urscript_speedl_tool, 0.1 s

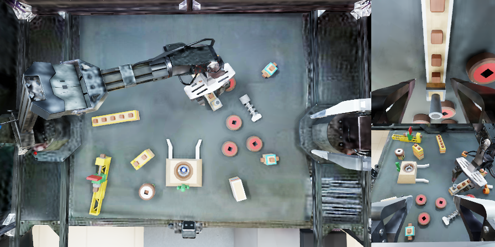R 257 391 -4, -78 63 0, 0 -1 100, 61. L 71 668 117, 11 97 -23, 86 3 51, 53. Camera 700, -2 100 4, 100 2 0

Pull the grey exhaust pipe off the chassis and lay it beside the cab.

speedl(in_tool([0.000, 0.000, 0.000, 0.00, 0.00, 0.00]), a=5) # right
rq_move(0) # right
speedl(in_tool([0.003, 0.002, 0.024, 0.00, 0.00, 0.00]), a=5) # left
rq_move(39) # left
